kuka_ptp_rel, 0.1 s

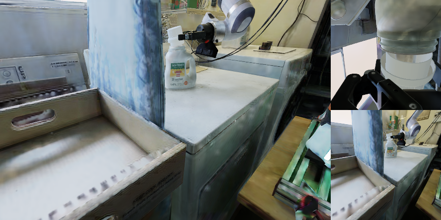R joints -27 6 15 -132 93 99 -138, 572 130 217, 35 94 -6, -94 35 2, 73. Camera 60 645 258, 67 -59 -46, -67 -74 -2

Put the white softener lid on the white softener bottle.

PTP_REL {A1 -0.21, A2 1.11, A3 -0.16, A4 0.01, A5 0.64, A6 -1.63, A7 -1.15}
GRIP(32.6)
